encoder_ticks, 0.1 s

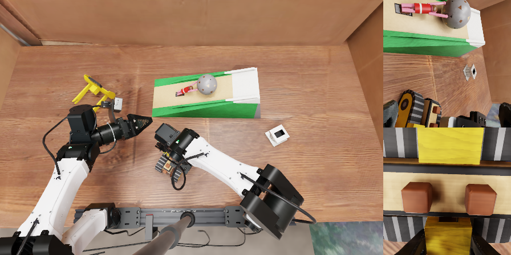R joints 51 98 67 -60 -1 -8, 192 -12 71, 1 3 -100, 86 -52 0, 32. L joints 1 70 39 -12 54 -30, 300 121 189, 45 -80 -39, -17 -50 85, 83. Camera 53 -33 850, 33 0 -95, -1 -100 0
2626,3167,2812,1371,2034,1957,32,2059,2839,2491,1912,2663,1706,83

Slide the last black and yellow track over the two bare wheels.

2626,3164,2810,1374,2033,1957,0,2059,2839,2491,1912,2663,1706,83
